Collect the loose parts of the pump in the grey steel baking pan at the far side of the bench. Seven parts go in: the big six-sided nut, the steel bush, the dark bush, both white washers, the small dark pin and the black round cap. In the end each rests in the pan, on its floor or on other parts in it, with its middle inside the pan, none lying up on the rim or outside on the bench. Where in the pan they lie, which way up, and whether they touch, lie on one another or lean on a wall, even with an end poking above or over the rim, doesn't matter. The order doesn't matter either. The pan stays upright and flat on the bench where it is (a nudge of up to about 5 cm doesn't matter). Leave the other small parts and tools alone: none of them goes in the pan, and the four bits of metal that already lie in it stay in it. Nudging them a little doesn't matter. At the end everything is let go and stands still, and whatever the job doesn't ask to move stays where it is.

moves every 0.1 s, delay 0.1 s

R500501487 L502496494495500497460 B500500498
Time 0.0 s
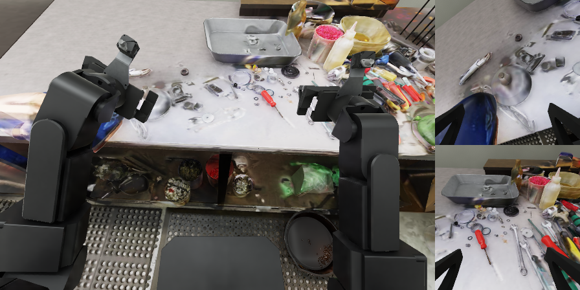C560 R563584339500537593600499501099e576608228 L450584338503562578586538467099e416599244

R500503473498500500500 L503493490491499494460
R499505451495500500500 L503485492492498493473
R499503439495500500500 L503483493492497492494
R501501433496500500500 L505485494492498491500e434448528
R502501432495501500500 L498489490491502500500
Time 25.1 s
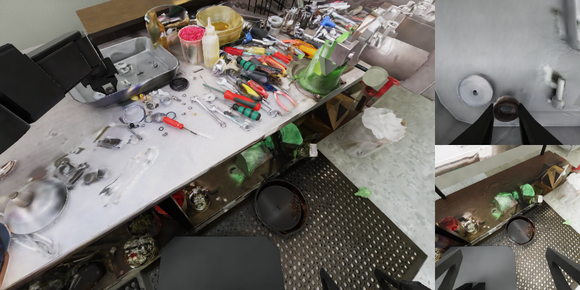C561 R560608243500563577600500500099e569544136 L407622367494599513582497557028e403550290

L502496504
L502498502
L501499501
L500498501
hold
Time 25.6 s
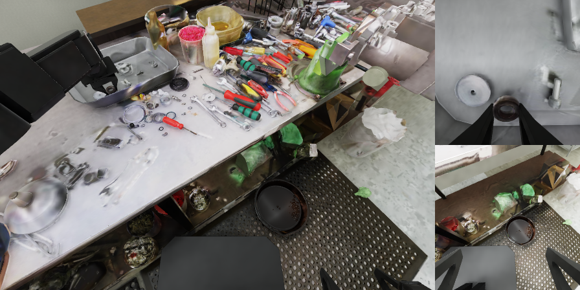C561 R560608243500563577600500500099e569544136 L408622368495599513582496558028e403550290

L500499501500500500514
L500499501500500500514
L500499501500500500511
hold
hold
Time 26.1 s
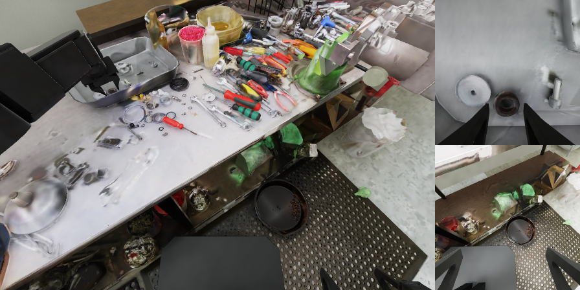C561 R560608243500563577600500500099e569544136 L408621368495599513582496558040e403550290

hold
hold
L501482497
L502463495
L513455482501501500500
L515461464499499501500
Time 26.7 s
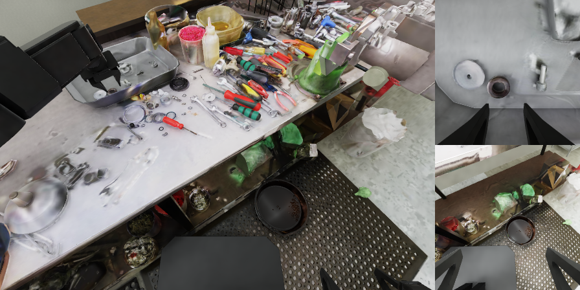C561 R560608243500563577600500500099e569544136 L412614366499599511580494560040e401548290

L524482449497501501485
L533498444496502501485
L537507439494502500492
L534506439494501500500
L528508445496501500500e491504489
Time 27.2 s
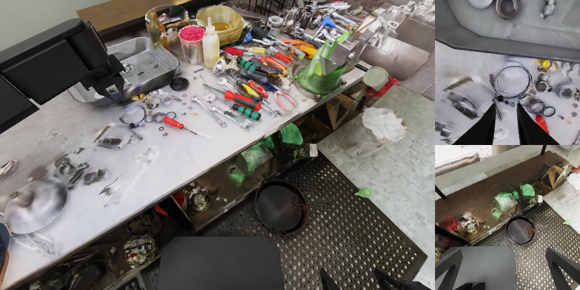C561 R560608243500563577600500500099e569544136 L428606344500600504575497566025e393548283

L524529449497502500500e498523484
L511524465497502501500
Re502503504 L505512479496501499500
Re502500504 L499492499
L502485499e498486499
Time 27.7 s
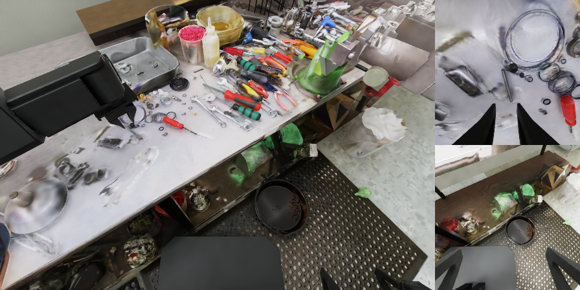C561 R560608243500563577600500500099e569544136 L434612328500600499575501566025e392555279

L506504493e502497496
R500498499e501494502 L505512490e505507492
R499491501e501492501 L507518487e505511491
R499492503 L505520491
R500496502 L503512496
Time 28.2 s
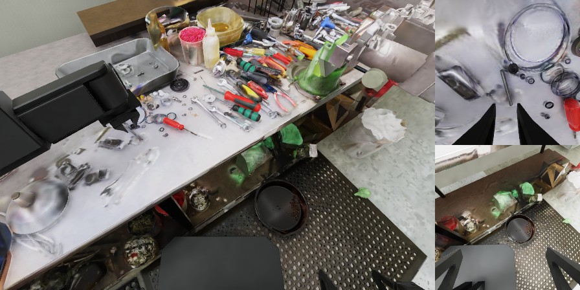C560 R567608240501564577600500499099e575542135 L444615326500600501576500565025e400556277

R500496501 L500506496
R500496502 L498503497
R500497501 L498502497
R499497501 L498502497
L498502497
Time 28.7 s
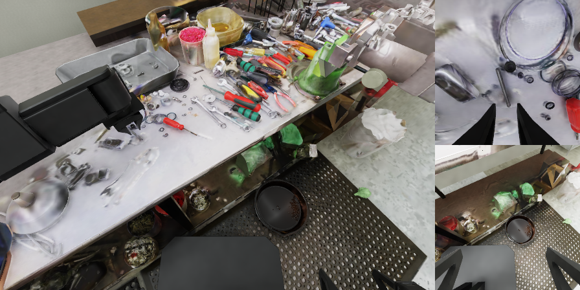C560 R567608240501564577600500499099e575542135 L445617326501600500577499564025e401558276

L498502497
L498502498
L498500499
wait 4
L497502500500502501500
L496504501500504501500
L496507501500503501500
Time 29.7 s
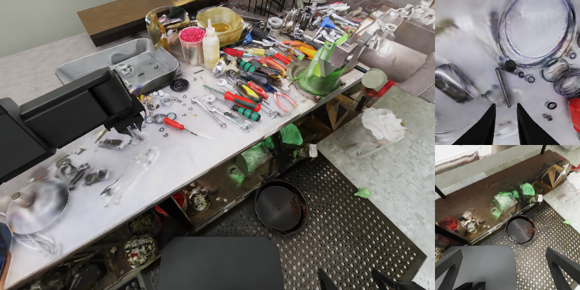C560 R567607241501564577600500499099e575542135 L445618326501600500578499562025e401558276

L494509500499502501500
L495510498
L496509499
L498508499
L498506500
